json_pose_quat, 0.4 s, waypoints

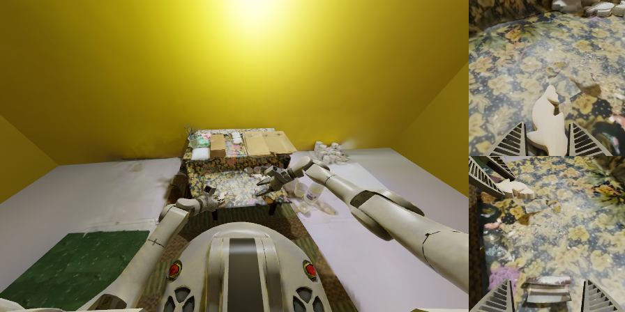R 564 -123 54, 14 64 -76, 98 -22 0, 75. L 523 119 19, 62 -35 -70, -49 -87 0, 45. Base. Camera 42 24 756, 78 0 -63, 0 -100 -1
{"right": {"position": [0.564, -0.123, 0.054], "rotation": [0.218, -0.733, -0.586, -0.270], "gripper": 0.075}, "left": {"position": [0.523, 0.119, 0.019], "rotation": [0.098, 0.893, -0.234, 0.373], "gripper": 0.045}, "base": [0.000, 0.000, 0.000]}

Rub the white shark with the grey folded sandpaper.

{"right": {"position": [0.570, -0.097, 0.027], "rotation": [0.219, -0.732, -0.586, -0.270], "gripper": 0.074}, "left": {"gripper": 0.041}}
